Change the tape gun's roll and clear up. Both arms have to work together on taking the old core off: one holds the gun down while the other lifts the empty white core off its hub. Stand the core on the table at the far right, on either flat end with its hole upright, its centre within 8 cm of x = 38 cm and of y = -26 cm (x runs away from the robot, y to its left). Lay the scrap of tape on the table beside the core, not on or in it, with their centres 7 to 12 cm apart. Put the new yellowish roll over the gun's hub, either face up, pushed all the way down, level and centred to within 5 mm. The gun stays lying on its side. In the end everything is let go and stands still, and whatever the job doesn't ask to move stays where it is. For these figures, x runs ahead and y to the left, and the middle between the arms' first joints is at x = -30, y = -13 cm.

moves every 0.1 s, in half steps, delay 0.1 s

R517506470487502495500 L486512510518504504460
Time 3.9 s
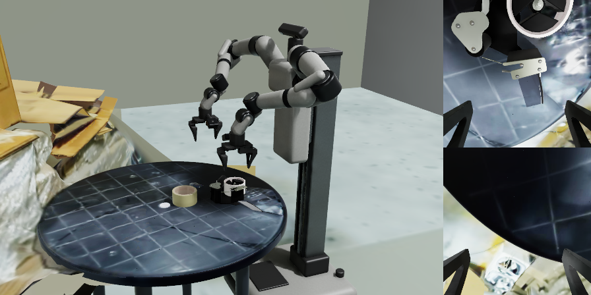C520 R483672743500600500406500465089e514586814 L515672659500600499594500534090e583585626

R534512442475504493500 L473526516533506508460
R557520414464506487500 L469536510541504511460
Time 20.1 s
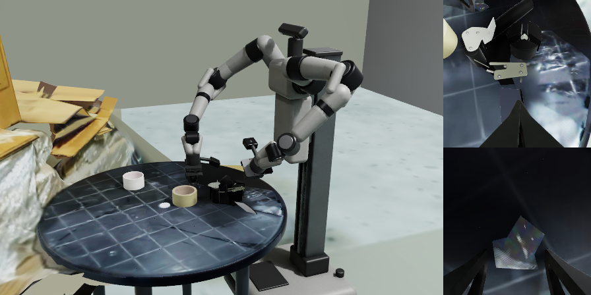C520 R472707701501600501510501401054e495611773 L524674646473571566593500537000e600578627

R499502497497502501485
R501502498497500501492
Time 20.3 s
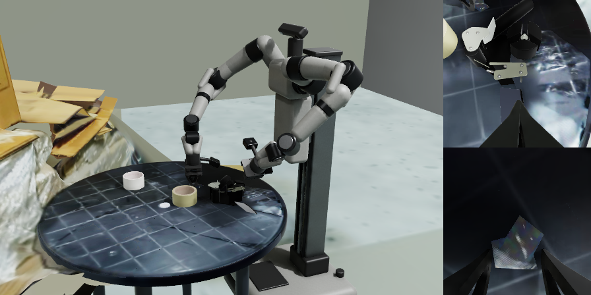C520 R472707701500600501510501400047e495611773 L524674646473571566593500537000e600578627

hold
hold
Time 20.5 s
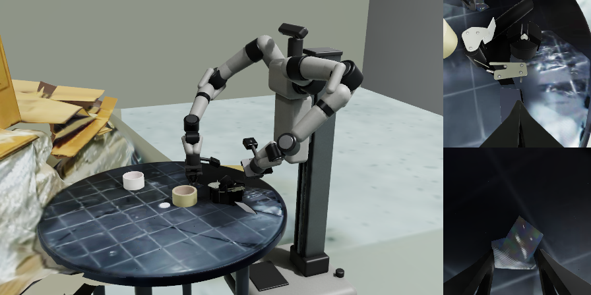C520 R472707701500600500510500400042e495611774 L524674646473571566593500537000e600578627

hold
R499490497
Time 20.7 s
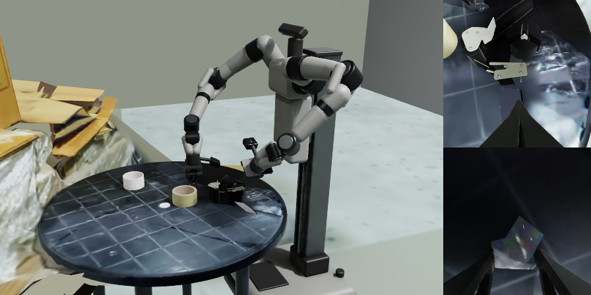C520 R472707700500600500510500400042e495611774 L524674646473571566593500537000e600578627

R500478500
R500460500
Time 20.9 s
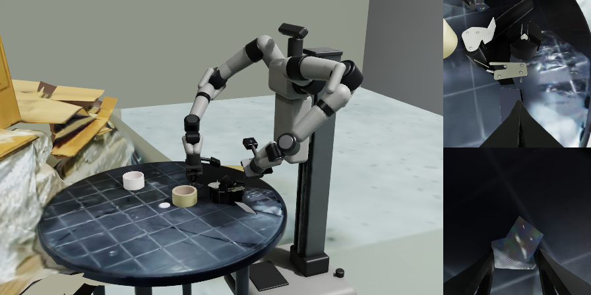C520 R473707700500600500510500401042e495610774 L524674646473571566593500537000e600578627

R494442500
R491458501
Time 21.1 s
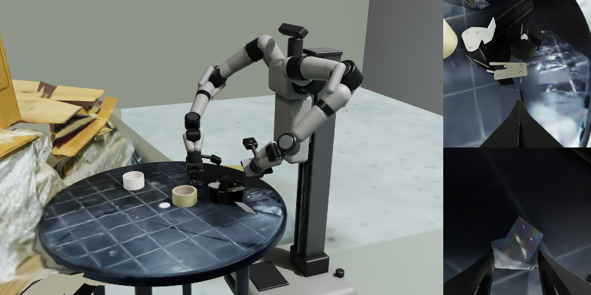C520 R473703700501600499511499401042e495608775 L524674646473571566593500537000e600578627

R493482502
R497498503
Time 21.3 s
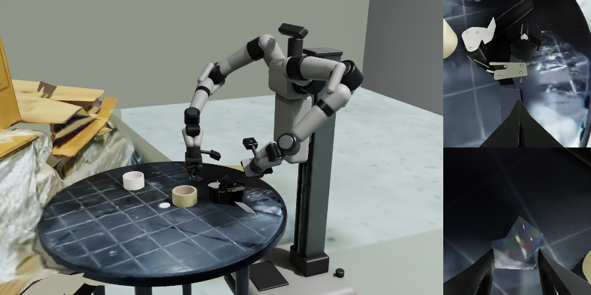C520 R472699700499600499511499401042e495606776 L524674646473571566593500537000e600578627

hold
hold
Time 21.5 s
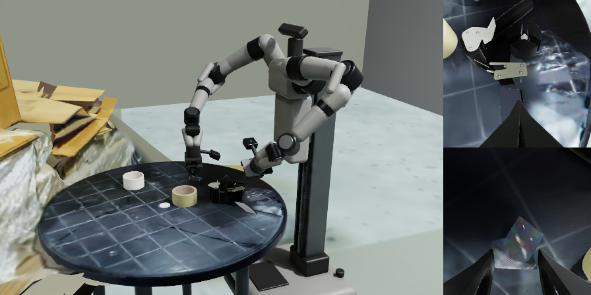C520 R472699700499600499511499401042e494605776 L524674646473571566593500537000e600578627

hold
hold
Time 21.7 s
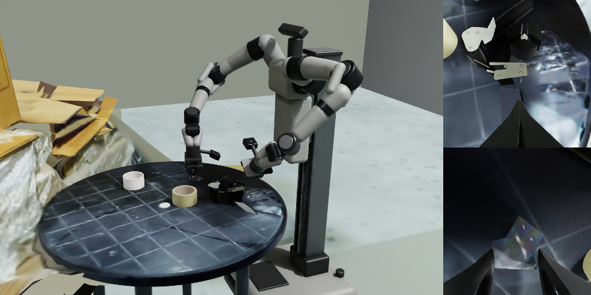C520 R472699700499600499511499401042e494605776 L524674646473571566593500537000e600578627

hold
hold
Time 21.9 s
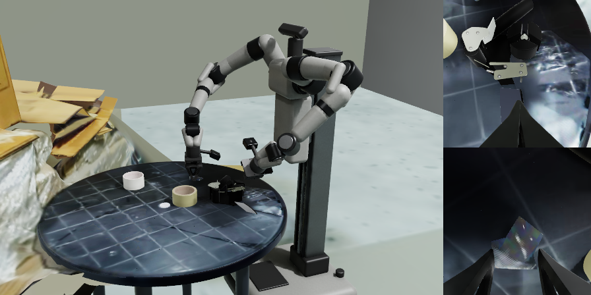C520 R472699700500600499510499401042e494605776 L524674646473571566593500537000e600578627

R466500507500516500500
R432500511499530502500
R400500517499542504500
